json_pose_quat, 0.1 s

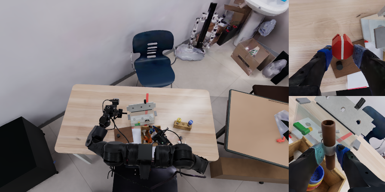R 253 -28 154, 80 58 -18, 59 -66 47, 16. L 340 221 153, 28 -8 -96, -7 -100 7, 29. Camera -176 15 1324, 50 2 -86, 4 -100 1
{"right": {"position": [0.253, -0.028, 0.154], "rotation": [0.043, -0.651, -0.410, -0.637], "gripper": 0.016}, "left": {"position": [0.340, 0.221, 0.153], "rotation": [0.037, 0.989, -0.028, 0.143], "gripper": 0.029}}

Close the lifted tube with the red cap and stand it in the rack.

{"right": {"position": [0.254, -0.027, 0.155], "rotation": [0.044, -0.651, -0.410, -0.638], "gripper": 0.002}, "left": {"position": [0.332, 0.211, 0.180], "rotation": [0.057, 0.984, -0.066, 0.153], "gripper": 0.015}}
